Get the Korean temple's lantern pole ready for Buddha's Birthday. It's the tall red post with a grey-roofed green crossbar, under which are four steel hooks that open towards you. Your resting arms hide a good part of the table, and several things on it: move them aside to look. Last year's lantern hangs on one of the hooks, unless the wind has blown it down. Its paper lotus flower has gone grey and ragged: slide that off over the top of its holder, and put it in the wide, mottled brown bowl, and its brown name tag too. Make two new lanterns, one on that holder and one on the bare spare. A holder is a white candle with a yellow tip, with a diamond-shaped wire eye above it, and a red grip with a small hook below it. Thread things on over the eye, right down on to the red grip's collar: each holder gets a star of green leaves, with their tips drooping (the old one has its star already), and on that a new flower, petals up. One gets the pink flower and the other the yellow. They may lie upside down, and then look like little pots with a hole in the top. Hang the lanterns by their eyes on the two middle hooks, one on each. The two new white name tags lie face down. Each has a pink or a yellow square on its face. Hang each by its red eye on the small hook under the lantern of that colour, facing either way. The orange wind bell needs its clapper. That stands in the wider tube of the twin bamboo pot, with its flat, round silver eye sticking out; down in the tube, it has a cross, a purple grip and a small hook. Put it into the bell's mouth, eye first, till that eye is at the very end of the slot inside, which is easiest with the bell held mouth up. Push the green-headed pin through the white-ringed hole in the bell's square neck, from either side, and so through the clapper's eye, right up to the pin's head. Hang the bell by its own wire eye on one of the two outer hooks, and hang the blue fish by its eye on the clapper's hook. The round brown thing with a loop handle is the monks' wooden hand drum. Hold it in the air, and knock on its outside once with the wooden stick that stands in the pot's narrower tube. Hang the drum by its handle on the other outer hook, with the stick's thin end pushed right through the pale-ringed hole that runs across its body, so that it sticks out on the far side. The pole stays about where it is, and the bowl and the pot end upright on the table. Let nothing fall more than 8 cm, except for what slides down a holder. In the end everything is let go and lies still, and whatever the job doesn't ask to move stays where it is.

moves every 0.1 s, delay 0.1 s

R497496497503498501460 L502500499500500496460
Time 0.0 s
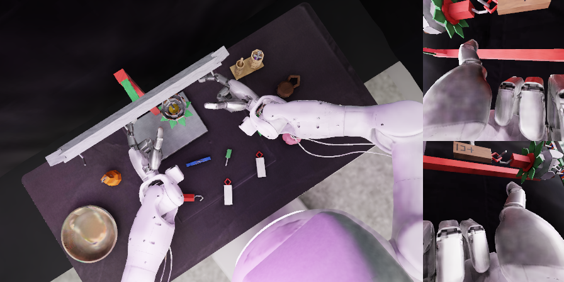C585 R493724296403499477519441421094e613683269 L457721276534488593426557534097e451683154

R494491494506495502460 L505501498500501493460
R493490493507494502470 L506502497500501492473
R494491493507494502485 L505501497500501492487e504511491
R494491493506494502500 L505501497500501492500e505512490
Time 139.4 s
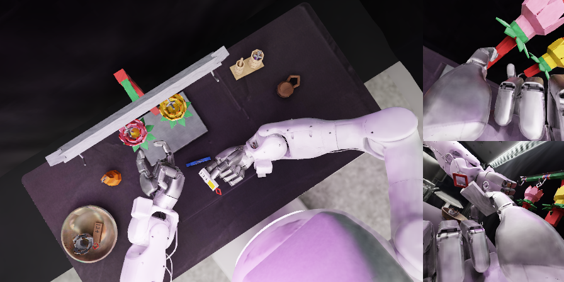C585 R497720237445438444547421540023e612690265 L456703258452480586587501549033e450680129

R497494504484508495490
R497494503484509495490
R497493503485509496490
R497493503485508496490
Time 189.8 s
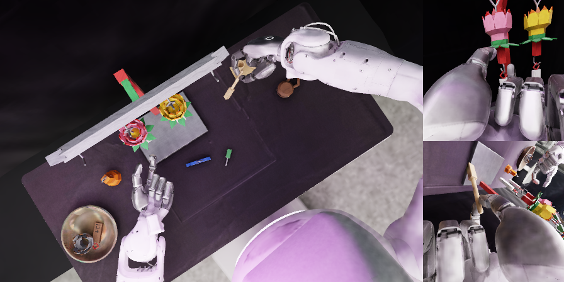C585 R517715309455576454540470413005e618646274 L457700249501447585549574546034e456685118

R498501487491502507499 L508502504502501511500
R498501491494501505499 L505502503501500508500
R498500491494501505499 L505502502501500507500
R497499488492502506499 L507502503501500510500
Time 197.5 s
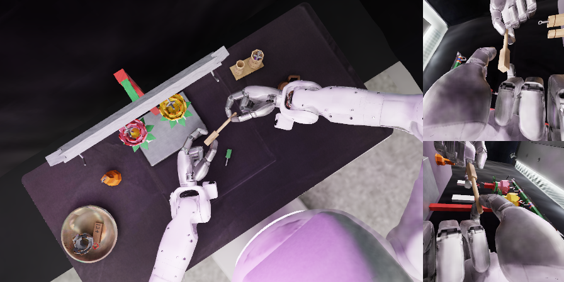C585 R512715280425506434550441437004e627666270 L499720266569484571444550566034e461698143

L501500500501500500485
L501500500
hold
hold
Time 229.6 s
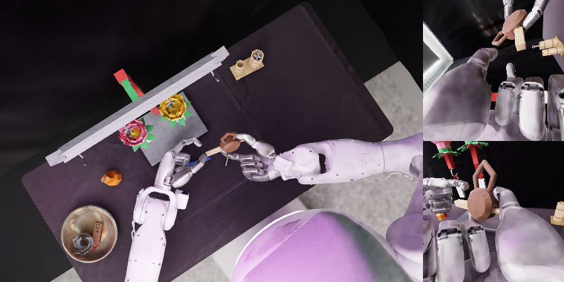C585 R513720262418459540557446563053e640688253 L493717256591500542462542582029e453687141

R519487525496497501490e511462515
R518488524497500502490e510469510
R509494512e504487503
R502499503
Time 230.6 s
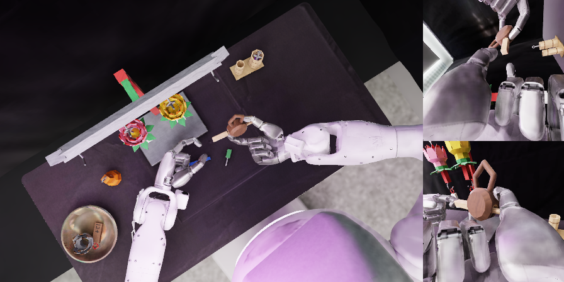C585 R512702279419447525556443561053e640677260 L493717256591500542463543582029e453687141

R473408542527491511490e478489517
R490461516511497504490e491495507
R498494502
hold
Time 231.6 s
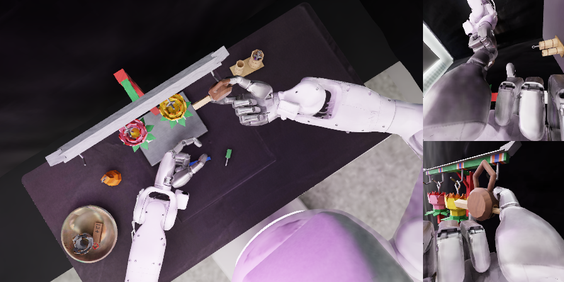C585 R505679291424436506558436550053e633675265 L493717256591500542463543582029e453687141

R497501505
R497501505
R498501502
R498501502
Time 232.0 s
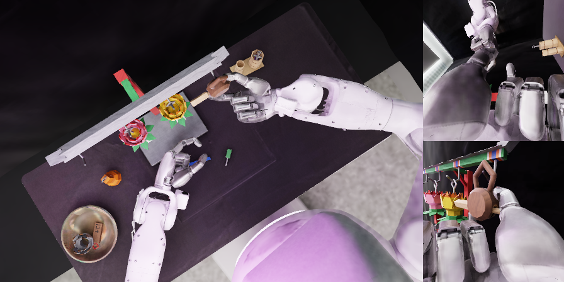C585 R503680292424436506558436550053e631676266 L493717256591500542463543582029e453687141

R498502503
R498502503
R498501503
hold
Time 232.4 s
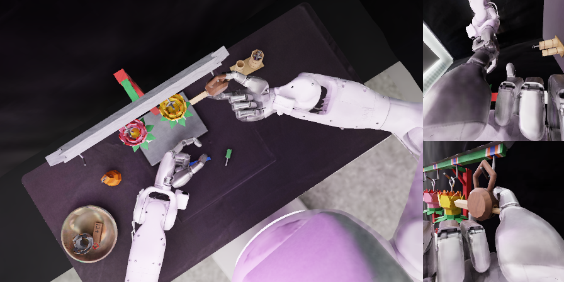C585 R502681294424436506558436550053e630676266 L493717256591500542463543582029e453687141

R499501501
R499502502
R499502502
R499501502
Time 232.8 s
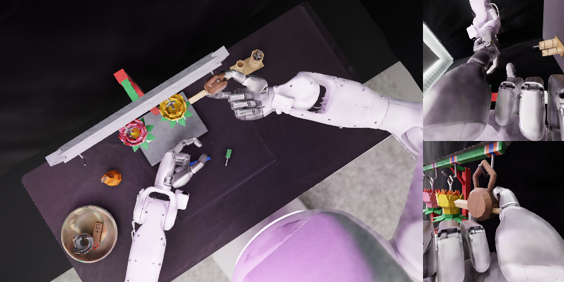C585 R502681295424436506558436550053e629677266 L493717256591500542463543582029e453687141

R498501502
R499501502
R499502501
R499502501
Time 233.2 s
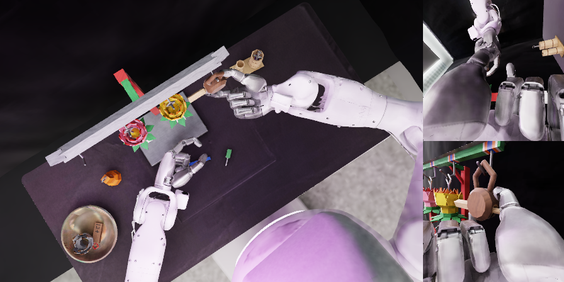C585 R501682295424436506558436550053e628677267 L493717256591500542463543582029e453687141

R499502501e498496502
R499503502e498496502
R500502502
hold
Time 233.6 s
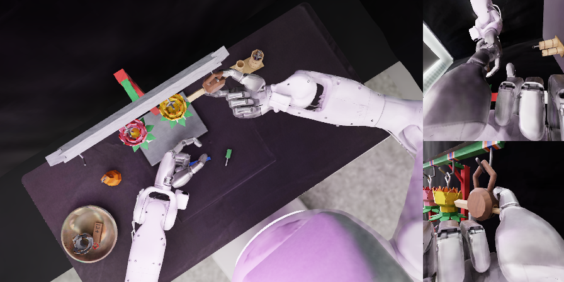C585 R501683296424435505558436550053e628676267 L493717256591500542463543582029e453687141

hold
hold
R500501500500500499525
R500500500500500499525
R501500501500500500514
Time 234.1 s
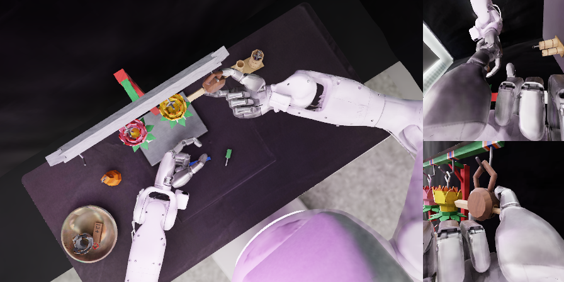C585 R501683296423436505557435550070e628676267 L493717256591500542463543582029e453687141

hold
hold
hold
hold
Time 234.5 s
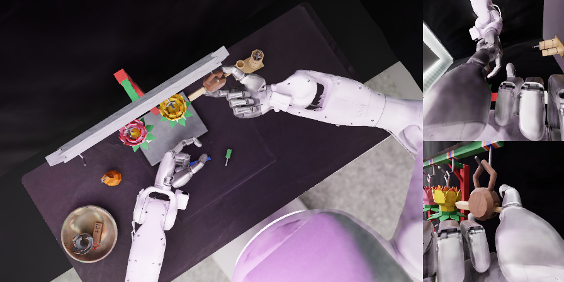C585 R501683296423436505557435550071e628676267 L493717256591500542463543582029e453687141

hold
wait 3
R502501498 L494501499499500502513
R505502497 L488502498498499504513
R506502498 L486503497498499505506
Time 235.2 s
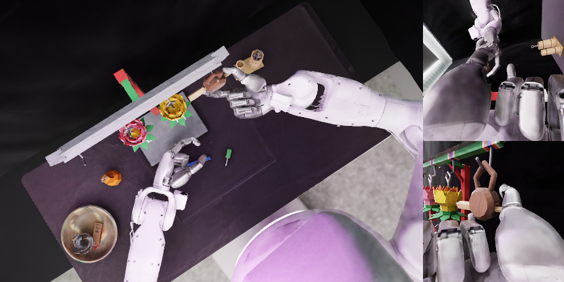C585 R502683295423436505557436550071e629676267 L490717256591503542461543581040e452686140

R506502498 L487503497499499505500
R506502497 L487503497499498505500
R506503497 L487503497498498505500
R506503497 L486502498498499505500
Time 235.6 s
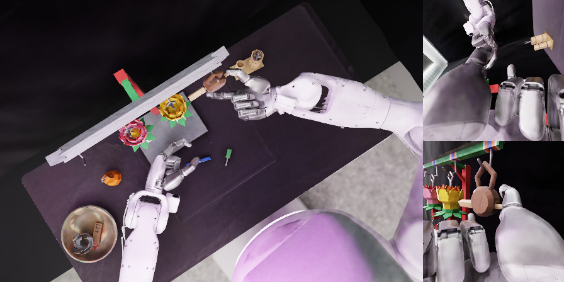C585 R505684294423436505557436550072e631675266 L485719254589510544456542579041e451684138

R504502498 L491501499499499503500
R504502498 L491502498499499503500
R506502497 L488504497499499505500
R507502497 L487504496498499505500
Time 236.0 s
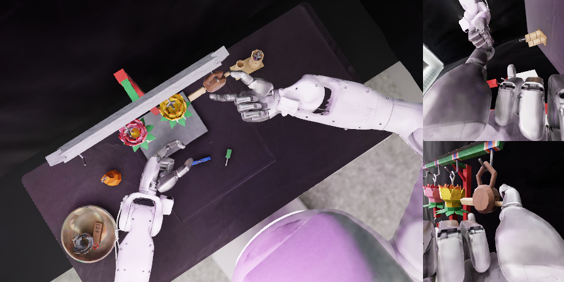C585 R507685293423436505557436551072e633675265 L480720253588517545453541578041e450682137

R506503497 L487504497498498505500
R506503497 L487503497498498505500
R507503497 L487503497498498505500
R506502498 L488503497499499505500
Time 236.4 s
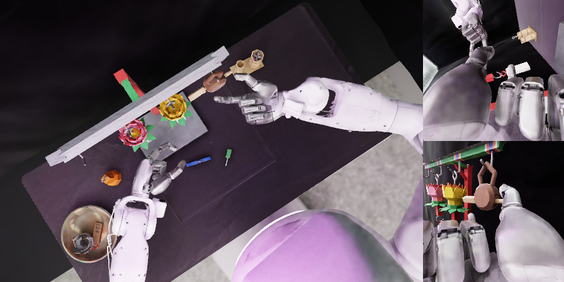C585 R510686292423436505557436550072e635674264 L474722252585524546448540575041e449680135

R505502499502500499460 L488503497499499505500
R504503500503500498460 L487503496498499505500
R503503500503500498485 L487504496498498505500
R503503500503500499500 L487504497498498506500
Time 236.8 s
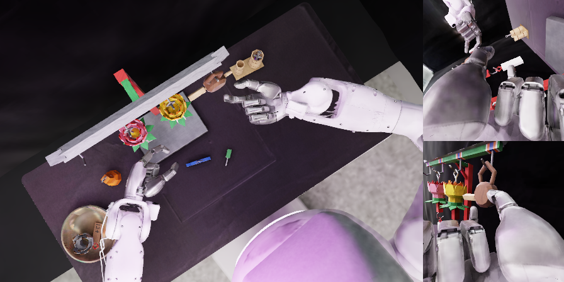C585 R512687292422437503556433548031e637673263 L469723250582532547443538573041e448678133

R504503500503501499500 L487504497498499506500
R504503501503501498500 L487503497499499505500
R503503501503500498500 L489503497499498504500
R502503501504500498500 L489503497499498504500
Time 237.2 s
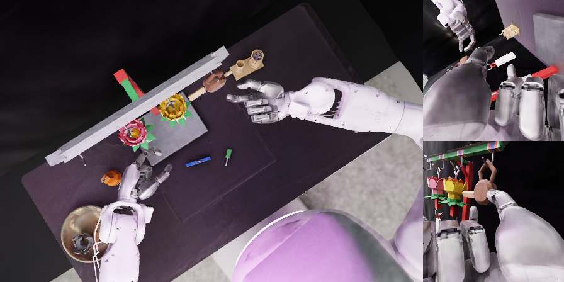C585 R514688292421439501555430545031e638673263 L464725249579539548439535571041e448676132

R501503502505500498500 L488503497498499505500
R501503503505501497500 L487503497498499506500
R502503503505501497500 L487503496499498506500
R502503503506500498500 L486504496499498505500
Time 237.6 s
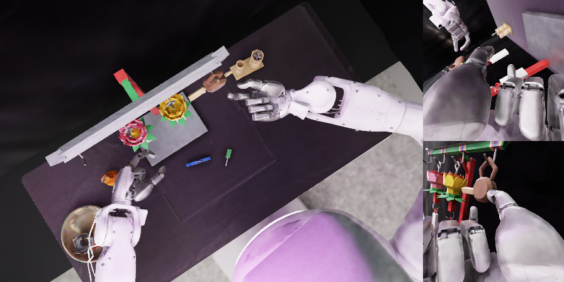C585 R514690293419442497553424539031e638672263 L458726247574546549435531569041e448674131

R501503504506500498500 L487504497499499505500
R501503503504500498500e499494502 L490502498499499505500
R501503502504500498500e500494502 L489502497499499504500
R501501503505501498500 L487503497499499505500
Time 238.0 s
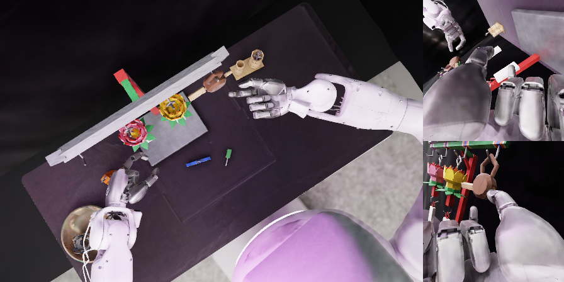C585 R515691294417445492550420532031e638670264 L453728245569553549431528567041e447673130

R501502503505501497500 L487503497499499505500
R501503503504500497500 L487503497499498505500
R501503503504500498500 L487503497499498506500
R501503503505500498500 L487503497499499505500
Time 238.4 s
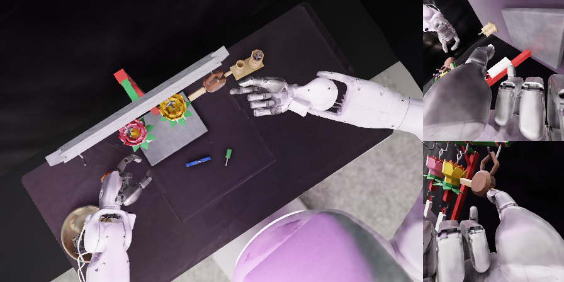C585 R515692295415448489547416527031e639670264 L448730244564558549428524565041e447672129

R501503503505500498500 L487503497499499505500
R501502502504500498500 L488503497498499505500
R501502502504501498500 L487503497498498505500
R501503503505501498500 L487504496499499505500
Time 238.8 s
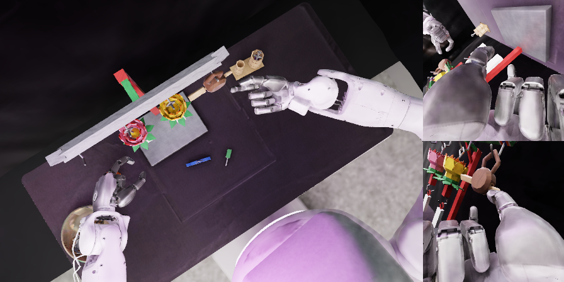C585 R516693296414452486545413521031e639669264 L442731243559564549426520564041e447671129

R501503503505500498500 L486504497499499505500
R501502503505500498500 L487503497499499505500
R501502502505500498500 L487503497499498505500
R501503503504500498500 L487504497499498505500
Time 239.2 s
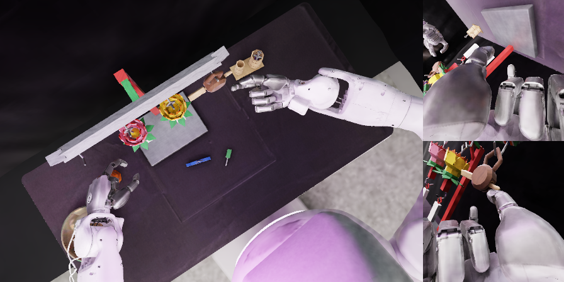C585 R516694297412455483542411515031e639669264 L437733241553569549423516562041e447671129

R501502503503500498500 L491503498499499504500
R501502502503500498500 L490502498499499504500
R501503502504500498500 L487503497499499505500
R501503502505500498500 L487504497498499505500
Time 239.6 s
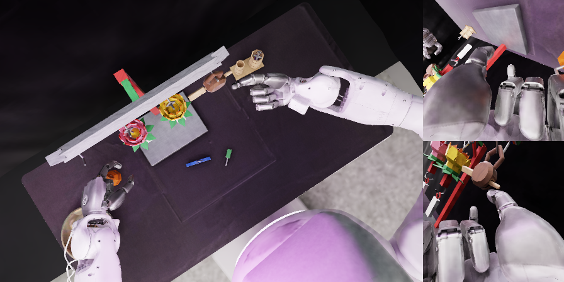C585 R517695298411459480540409510031e639669264 L432735240548574548421512560041e447670129

R501503503505500498500 L488504497498499504500
R501503503505500498500 L488505497498499504500
R501502503505500498500 L488505497498499505500
R501502503504500498500 L488504497499499505500
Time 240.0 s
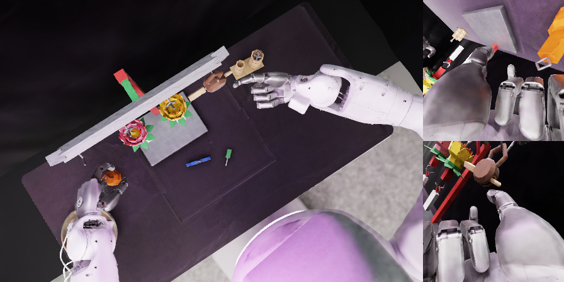C585 R517696300410463477537407503031e639668264 L426737238542578546419509559041e447670129

R501502502 L491502498499500503500
R501502502503500499500 L492502498499500503500
R501502502505500498500 L489504497499499505500
R501502503505500498500 L487505497498499505500
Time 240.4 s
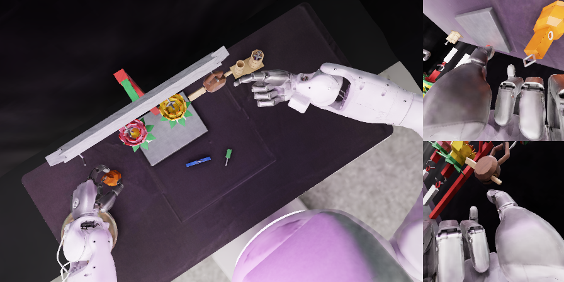C585 R518697300409466475535406498031e639668264 L422738237537581545418505558041e446670129

R501503503505500498500 L488504497498499505500
R501503503505500498500 L488504497498499505500
R501502503504500498500 L487505497498499505500
R501502503504500498500 L488505497499499505500
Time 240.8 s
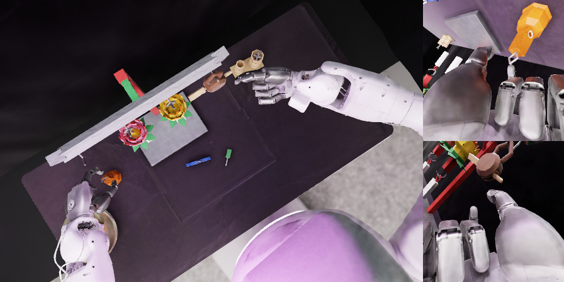C585 R518698302408471473532406492031e638668264 L416741235530585542417501556041e446670130

R500502502503500499500 L492502498499499503500
R502505505508499497500 L497500500
R503508508515498494500 L500500500
R502504505509499496500
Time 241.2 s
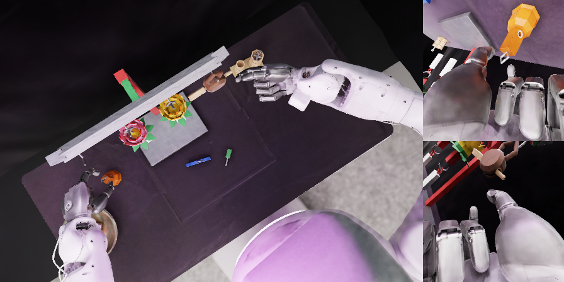C585 R519701304407480468527406479031e638668264 L414741234528586542417499556041e446670130

R502505505509499496500
R503508508515499494500
R502504506509499497500
R502505506509498496500
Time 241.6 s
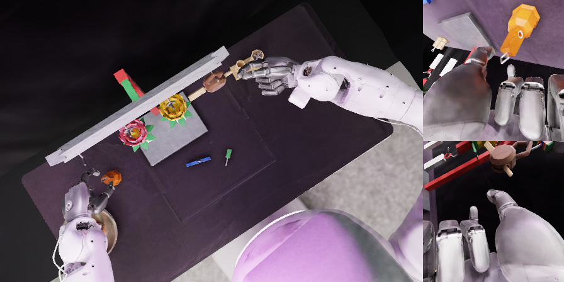C585 R520703306407490464523409466031e638667265 L414741234527587542417499556041e446670130

R503508508514498494500
R502505505509499497500
R502505505509498496500
R503508508514497494500
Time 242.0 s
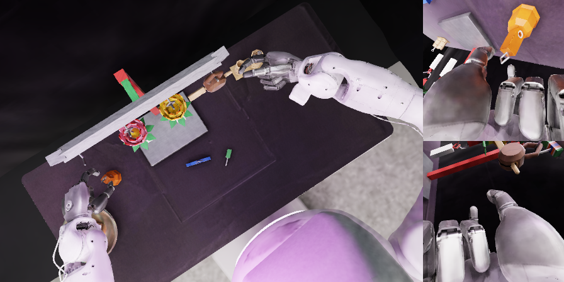C585 R521706309408504461517414451031e637667265 L414741234527587542417499556041e446670130

R502505506509498497500
R502504506509497496500
R503507508514496494500
R502505505508498496500
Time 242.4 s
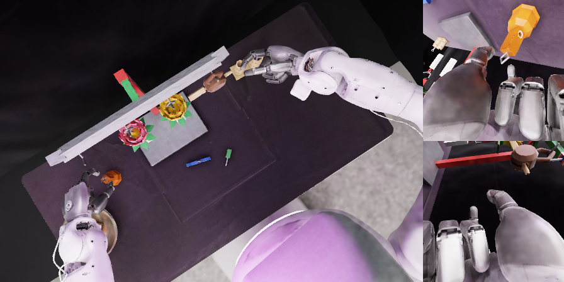C585 R523709312411518459513423437031e636666266 L414741234527587542417499556041e446670130

R502505505508497496500
R503508508514495494500
R502505505509497497500
R502505505508497496500
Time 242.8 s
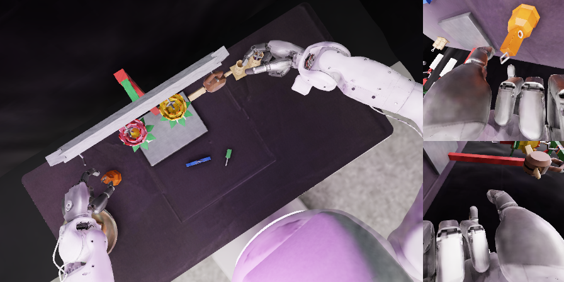C585 R524712315414529458512432428031e635666267 L414741234527587542417499556041e446670130

R503508508513495494500
R502504505509497497500
R502505505508496496500
R503508509513494493500
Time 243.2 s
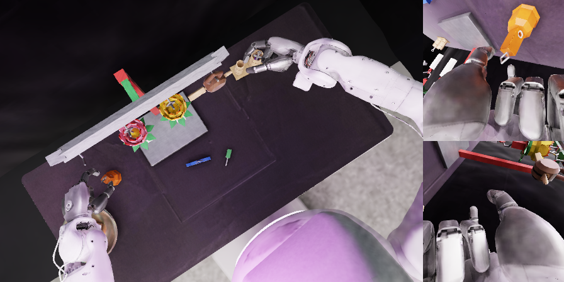C585 R525715318419542458512443419031e634666267 L414741234527587542417499556041e446670130

R501504505509497496500
R502504505508496496500
R504508508512494493500
R501505505508496496500
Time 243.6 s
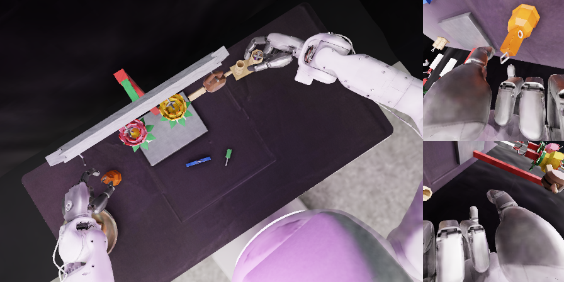C585 R527718321427556461514456411031e632665268 L414741234527587542417499556041e446670130

R501505505508495496500
R503508508512493493500
R502504505508496496500
R502504505507495496500
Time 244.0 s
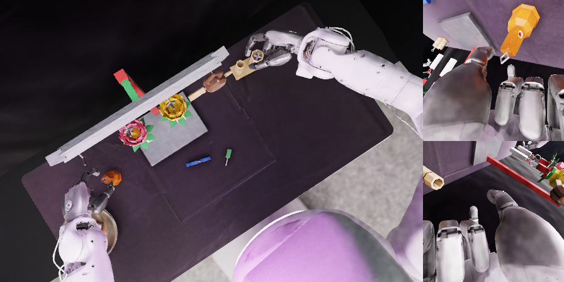C585 R528720323433565464518466408031e630665270 L414741234527587542417499556041e446670130

R503508508511493493500
R501505505508495495500
R501504505507495495500
R503506507508494494500
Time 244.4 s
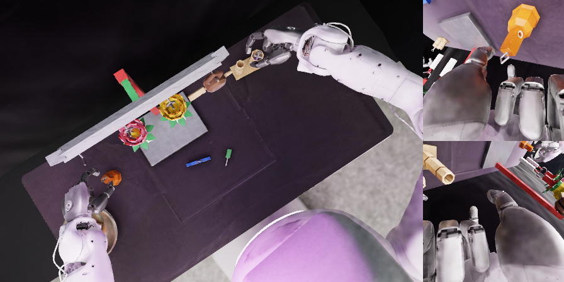C585 R529723327443576468523477405031e627664270 L414741234527587542417499556041e446670130

R502505506507495495500
R501505505507495495500
R501505505507494495500
R502504504506495495500
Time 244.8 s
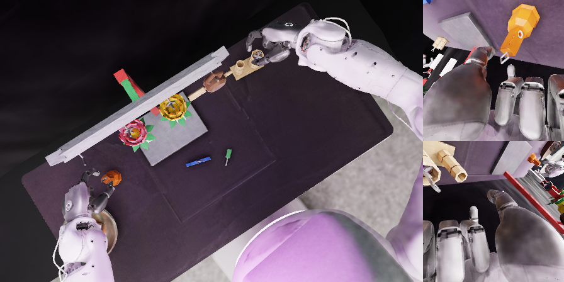C585 R530726329452583472529485406031e625663271 L414741234527587542417499556041e446670130

R502504503505496496500
R501504504505496496500
R501503504505496496500
R500502503504496497500
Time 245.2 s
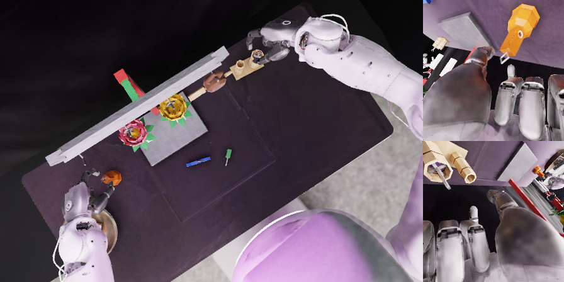C585 R531727331460588477535491407031e623663272 L414741234527587542417499556041e446670130

R500503502503497497500
R501503502503497497500
R501502502503497498500
R500501502502498498500
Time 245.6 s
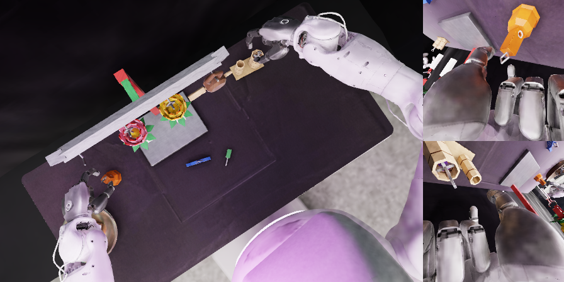C585 R532729332464591479538493408031e622663273 L414741234527587542417499556041e446670130

R500501502502498498500
R500502502503498498500
R501502502503498498500
R501502502503498498500
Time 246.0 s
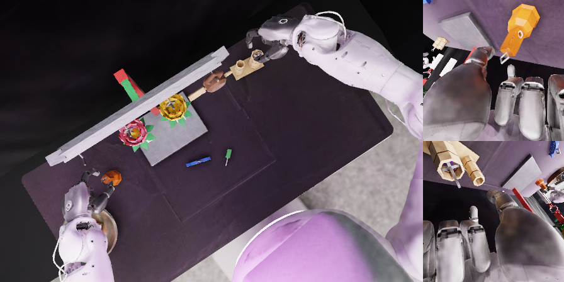C585 R532729333467593481540495408031e620662273 L414741234527587542417499556041e446670130

R500502502503498498500
R500502502502497498500
R500502502502497497500
R500502502503498497500
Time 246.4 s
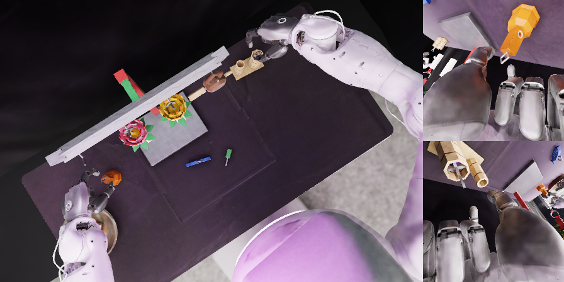C585 R532730334472595484543497410031e619662273 L414741234527587542417499556041e446670130

R501501502503498498500
hold
hold
hold
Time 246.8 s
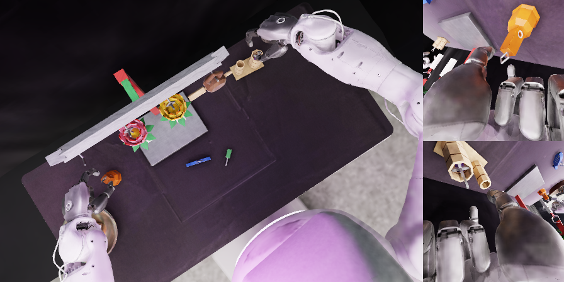C585 R533731335473595485545499410031e618661274 L414741234527587542417499556041e446670130

hold
R500500499505494496500
R500501498509489492500
R500500498510488491500
R501500498511488490500
R501500498511488490500
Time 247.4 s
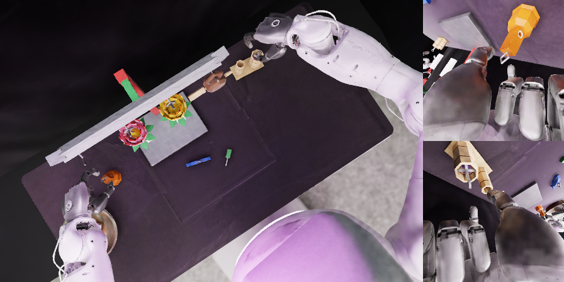C585 R533731334489599497560505420031e617659274 L414741234527587542417499556041e446670130

R500500498510488491500
R500500498510488491500
R501500498511488491500
R501500498511488491500
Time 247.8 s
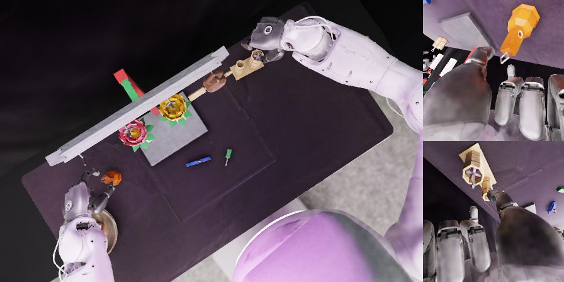C585 R534731334502599513575507434031e615656275 L414741234527587542417499556041e446670130

R501500498510488491500
R500500498510488491500
R500500498511488490500
R501500498511488490500
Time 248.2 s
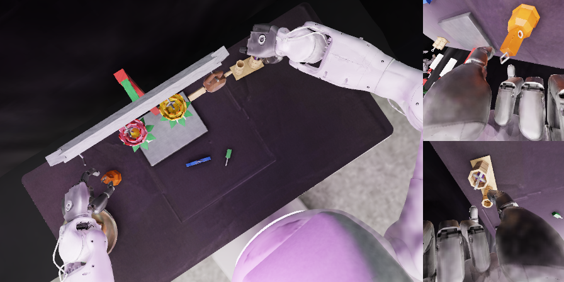C585 R535731333513594531587505450031e614652275 L414741234527587542417499556041e446670130

R501500499511489491500
R501500498510488491500
R501500498510488491500
R500500499506494495500
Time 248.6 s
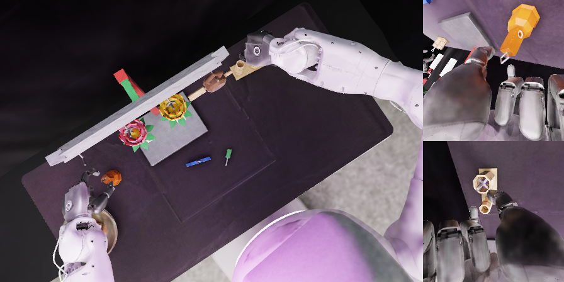C585 R535731333518585549594498467031e613650275 L414741234527587542417499556041e446670130

hold
hold
hold
R501504502 L500504501501501500500
R502506504 L500507501
